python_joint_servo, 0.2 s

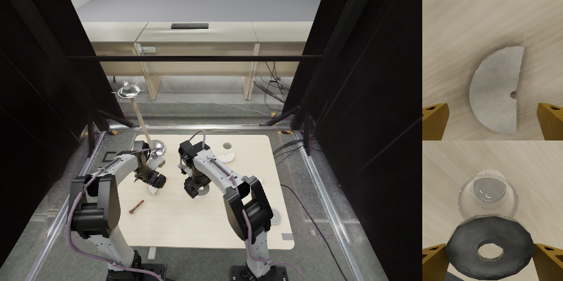R joints 36 114 95 -73 0 -11, 303 -4 109, -1 -1 -100, 73 -69 0, 71. L joints 4 107 70 -45 6 28, 367 228 46, 16 -8 -98, -42 -91 1, 77. Camera -43 -57 830, 64 2 -76, 2 -100 -1
right.servo_j([0.621, 1.982, 1.664, -1.276, 0.008, -0.192])
right.gripper.move(0.071)
left.servo_j([0.062, 1.861, 1.229, -0.783, 0.103, 0.485])
left.gripper.move(0.077)

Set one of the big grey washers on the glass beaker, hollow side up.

right.servo_j([0.631, 2.047, 1.734, -1.280, 0.006, -0.180])
right.gripper.move(0.065)
left.servo_j([0.060, 1.890, 1.204, -0.732, 0.108, 0.517])
left.gripper.move(0.076)
